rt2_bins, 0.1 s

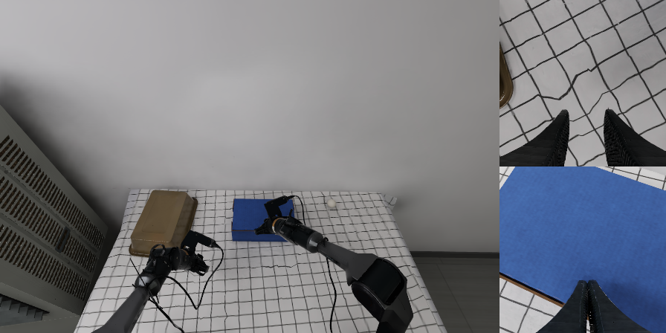R 396 -16 132, 55 26 -79, 42 -91 -1, 0. L 252 237 123, 35 -14 -93, -40 -92 -1, 26. Camera -67 48 936, 69 1 -73, 1 -100 0

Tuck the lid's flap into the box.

0 128 128 128 128 128 128 255 128 128 128 128 128 128 189
